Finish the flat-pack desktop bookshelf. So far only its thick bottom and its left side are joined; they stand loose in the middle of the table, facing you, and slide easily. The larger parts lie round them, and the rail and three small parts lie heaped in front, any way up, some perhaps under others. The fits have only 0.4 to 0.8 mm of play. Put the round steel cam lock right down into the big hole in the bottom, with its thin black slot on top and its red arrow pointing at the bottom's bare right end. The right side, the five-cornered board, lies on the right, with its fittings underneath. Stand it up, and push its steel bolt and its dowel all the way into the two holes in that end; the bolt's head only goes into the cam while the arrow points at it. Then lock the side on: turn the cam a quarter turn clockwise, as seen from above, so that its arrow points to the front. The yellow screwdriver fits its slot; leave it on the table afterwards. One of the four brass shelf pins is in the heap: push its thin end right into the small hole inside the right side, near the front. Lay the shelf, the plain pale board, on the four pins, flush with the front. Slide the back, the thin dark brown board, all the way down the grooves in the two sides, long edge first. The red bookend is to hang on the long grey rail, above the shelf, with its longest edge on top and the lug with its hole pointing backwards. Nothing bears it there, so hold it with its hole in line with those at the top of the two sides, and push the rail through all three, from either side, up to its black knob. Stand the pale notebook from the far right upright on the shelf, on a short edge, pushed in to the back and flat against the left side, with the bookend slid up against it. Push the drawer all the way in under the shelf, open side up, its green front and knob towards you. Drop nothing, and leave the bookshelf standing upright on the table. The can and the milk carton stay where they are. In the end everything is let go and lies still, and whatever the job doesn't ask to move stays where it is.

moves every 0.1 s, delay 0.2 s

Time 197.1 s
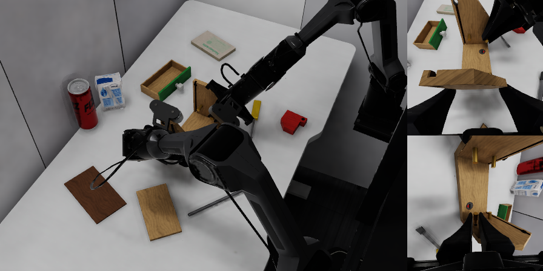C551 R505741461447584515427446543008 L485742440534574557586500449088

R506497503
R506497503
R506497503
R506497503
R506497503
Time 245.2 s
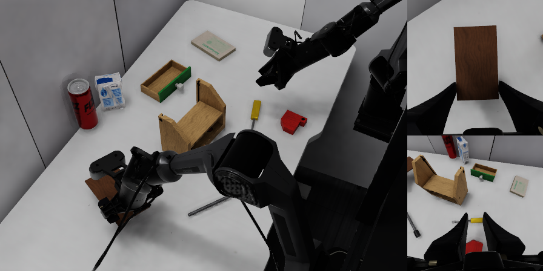C551 R535720477431571518525500597026 L458743396475594524580507559085

L534488495498512509490
L536487495498514511490
L536486496497515513490
L527489498498512511490
L526489500498513511490
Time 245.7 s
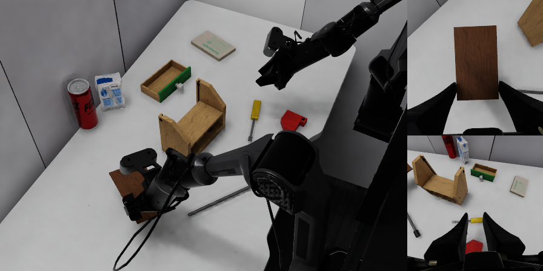C551 R535721477431571518525500597026 L472738394466590527587519546085

L529487501498515513490
L533485502497517515490
L533485503497518515490
R500491490497492502500 L531485504497517515490
R501482480494485503500 L529485505498517515490
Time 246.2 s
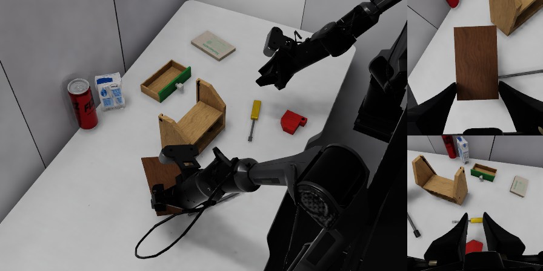C551 R535720477431571517525500597026 L487731393455583533589539523085

R501476474492480504500 L528486506498517516490
R499481479493484504500 L518491505498512511490
R497480481494485504500 L517491505498511510490
R496481486495489504500 L511494503498507506490
R497478483495487505500 L515493502497509509490
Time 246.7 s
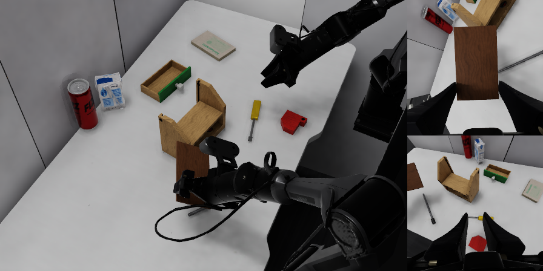C551 R537716470430571498506509599026 L496726396449575542584554505085

R496480485495489505500 L509496500497506507490
R497476482494485506500 L513493501497509510490
R499473477492482505500 L516490504496511512490
R501469472491478506500 L521487506496514515490
R501467468490476507500 L520485506495514517490
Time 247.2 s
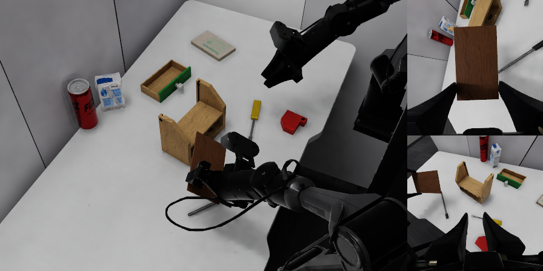C551 R537709463429567478488518598026 L503722398448569549576564491085

R502467468490475507500 L519484506496514517490
R502467468490475506500 L519484508496514517490
R502469469490476505500 L519483509496514518490
R502476474491480504500 L519482512496514518490
R502481479493484503500 L518481513497515518490
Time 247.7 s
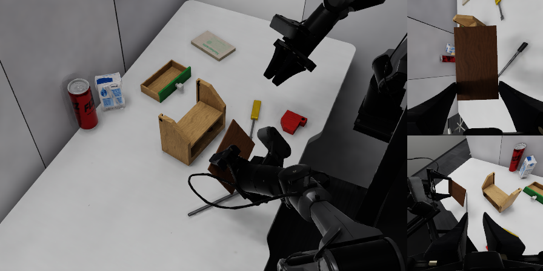C551 R538697450437557447455530584026 L514716403447560560556578471085

R502484482494486503500 L519478516497515518490
R501484484494487503500 L520475519497515519490
R501485485495487503500 L520472523498514519490
R501485486495489502500 L519473524498513517490
R501488489496491502500 L514478520498510514490
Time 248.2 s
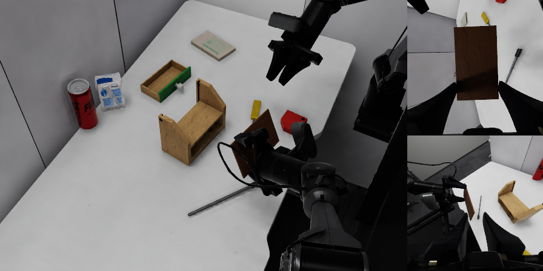C551 R539690443448549431439534571026 L524708410451550572528587459085

R500490491496493502500 L511483519497506511490
R499492493497494501500 L508485517498503508490
R499493494498495501500 L506486515498501506490
R499494495498496501500 L504490512498500505490
R499495495498496501500 L502492510498500504490
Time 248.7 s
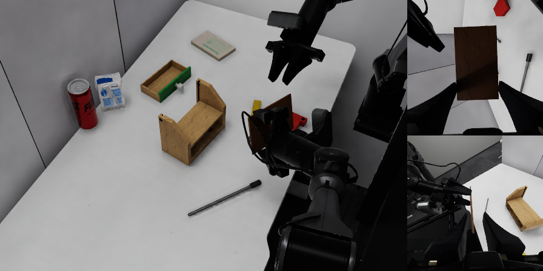C551 R539687439454546424432536564026 L531700418455545577512589455085

R499495495498497501500 L501494508498499504490
R499495496498497501500 L501495507498499503490
R499495496498497501500 L502496507498499503490
R499495496498497501500 L502496507498499503490
R499495496498497501500 L501497507499499503490
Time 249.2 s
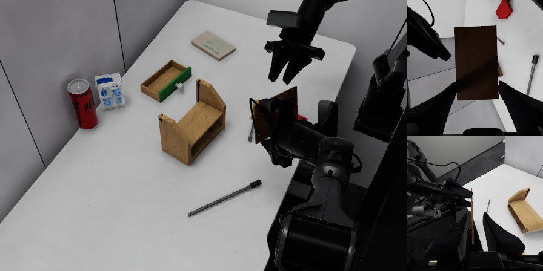C551 R539686438455545423430537562026 L533697421456544578508589454085

R499496497 L499498505499498502490
R499496498 L498499503499498502490
R499497498 L498499502499498502490
R499497498 L498500501499498502490
R499498498 L498500502499498502490
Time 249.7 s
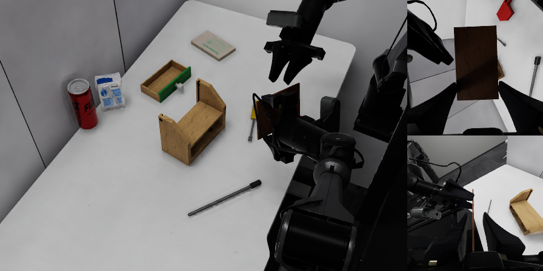C551 R540686438457544421429537560026 L534697423456544578507589454085

L497500502499498502490
L497500501
hold
hold
hold
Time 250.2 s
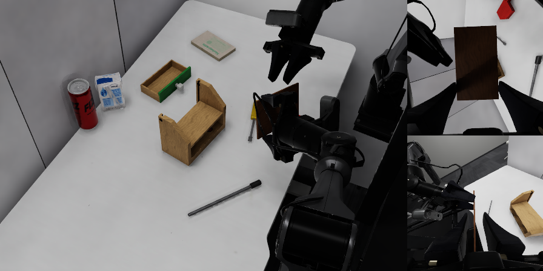C551 R539685437457543421429537559026 L533697423455544577506588454085

hold
hold
R497504494
R494507488
R493507488
R491507491
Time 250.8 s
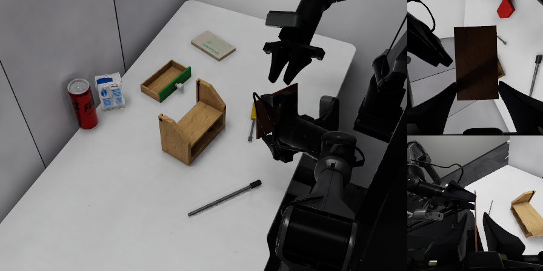C551 R539686435459543419427538557026 L533697423454544577506588453085

R492508493501503501500
R493507493
R494507494
R495507497
R496507497
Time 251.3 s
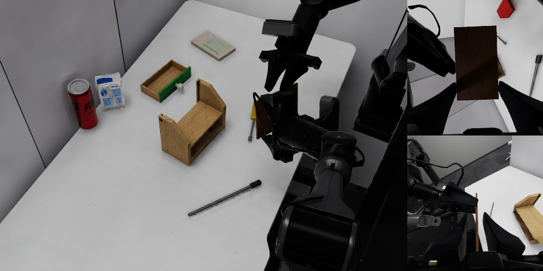C551 R537687431457542420427537558026 L533697423454544577506588453085

R495507496
R495508495
R496507497
R497505499
R498504501
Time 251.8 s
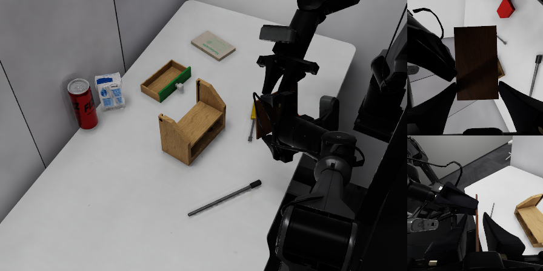C551 R535689429457542420428537558026 L533697423454544577506588453085

R499504501
R499504502
R499504502
R499503501
R499502501
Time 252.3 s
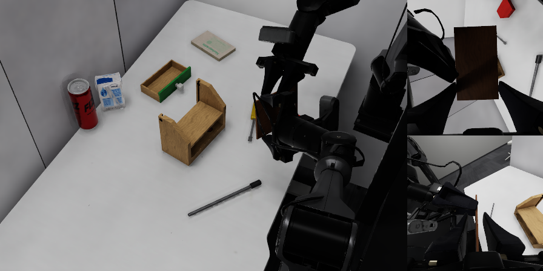C551 R535689429457543421428537559026 L533697423454544577506588453085

hold
hold
hold
R500501500500500500474
R500501500500500500474
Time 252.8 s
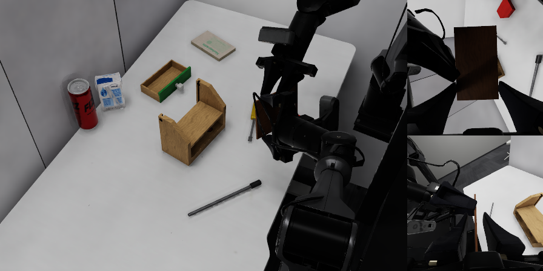C551 R535689429456543421428536560026 L533697423454544577506588453085

R500500500500500500489
hold
hold
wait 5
L500500500500500500515
L500500500500500500515
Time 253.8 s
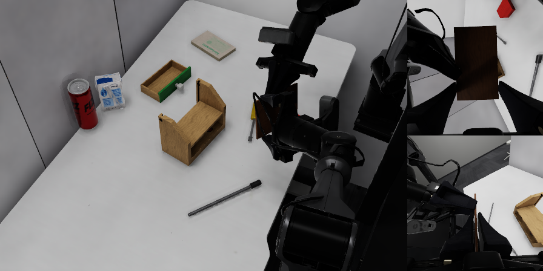C551 R535690429456543421428536560004 L533697423454544577506588453085

L500500500500500500510
hold
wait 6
L505495491
L511491482
L503490476499496499500
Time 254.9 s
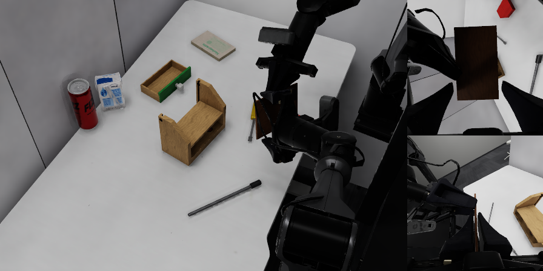C551 R535690429456543421428537560004 L534696423454544578505588453098

L492491474499492499500
L476495476499487499500
L465498479500483499500
L467500484500485499500
L464501483500484498500
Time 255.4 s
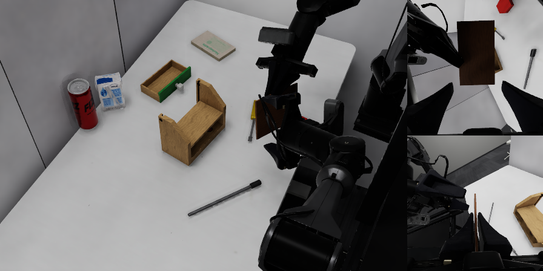C551 R535690429456543421428537560004 L530693415447543573509588454098

L462502482500483498500
L468502485500485498500
L467502485500485498500
L464501484500484498500
L470501487500486498500
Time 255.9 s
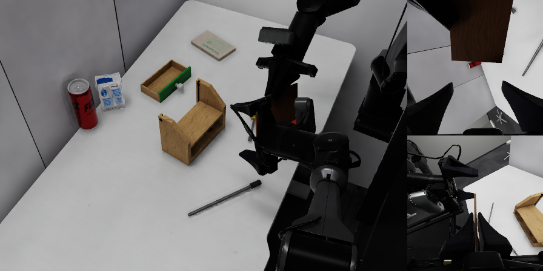C551 R535690429456543421428537560004 L515692409432543559519588457098

L472502484500486498500
L471504480500485497500
L476505482500487497500
L477506479500487497500
L475506476499486497500
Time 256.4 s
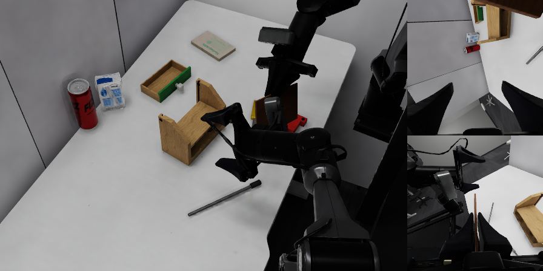C551 R535690429456543421428537560004 L501692401420543542529589464098

L479507479499488497500
L478507478500487497500
L476507476500485497500
L479506479500487497500
L480507475501486496500
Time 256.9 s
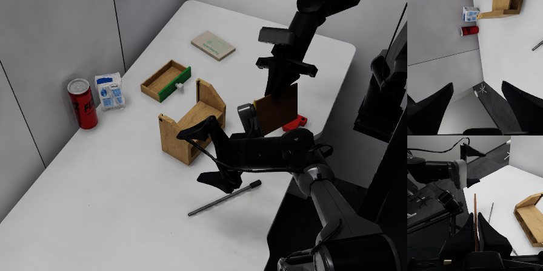C551 R535690429456543421428537560004 L490693391414544525536588470098

L481508471501485496500
L485508476501488496500
L486509474501487496500
L485511470501485495500
L488510474501488496500
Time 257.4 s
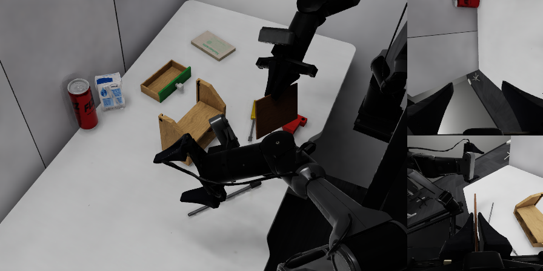C551 R535690429456543421428537560004 L482694379412546507544587478098

L488511472502487495500
L488512468502485495500
L490512474502488495500
L493514473502487494500
L494516469503486494500
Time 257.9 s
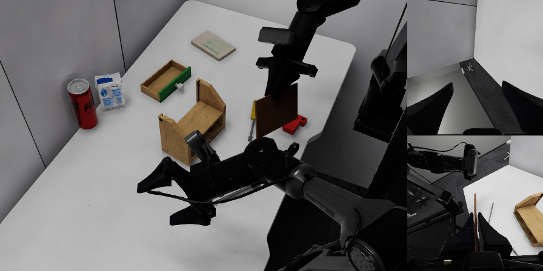C551 R535690429456543421428537560004 L476697365414550488551585489098

L496514475503488494500
L497518474504488493500
L499522471505486492500
L500518478505489494500
L502522478506489493500
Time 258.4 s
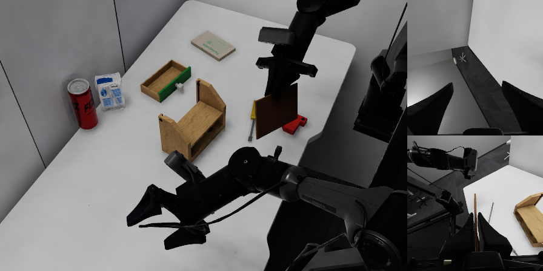C551 R535690429456543421428537560004 L473702353422556474558582503098

L504528476508487491500
L506536478511486489500
L508540482513487488500
L510543494516490488500
L511544504518492488500
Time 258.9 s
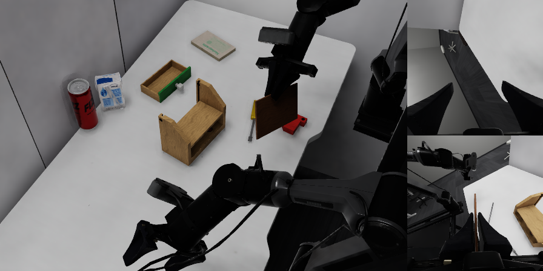C551 R535690429456543421428537560004 L474711342434567465563574523098

L511543516520494489500
L511542524522496490500
L511538532522498491500
L510534537521500492500
L508525530516500494500
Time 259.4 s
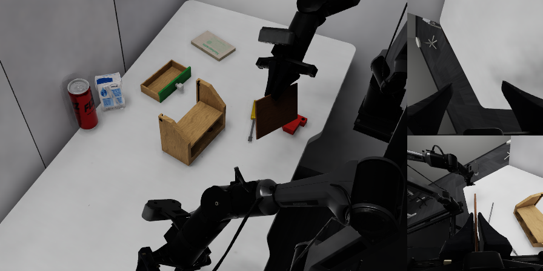C551 R535690429456543421428537560004 L478727347447582479570556545098

L508521533516501495500
L510521538517501495500
L509519536516501496500
L510518538516502496500
L510517541516502496500
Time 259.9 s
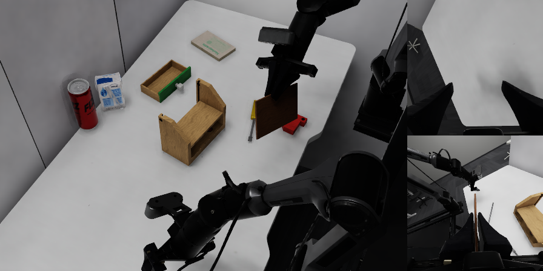C551 R535690429456543421428537560004 L480735360453588498573540555098

L510515540515502497500
R496494507505500503497 L511513541515501497500
R493487514509500506497 L512512543516500497500
R491483517512500508497 L512511542516500497500
R488482519514500509497 L512509542516499498500
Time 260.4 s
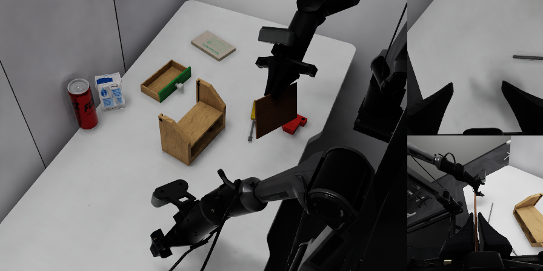C551 R534689430456545423428533561004 L484741376457589517577526558098

R486482519514500510497 L512508543516499498500
R486483519513500510497 L512507541515499498500
R482487518514500510497 L512506542515498499500
R477490518514499509497 L513504542515498500500
R475493517514499508497 L512503540514498501500
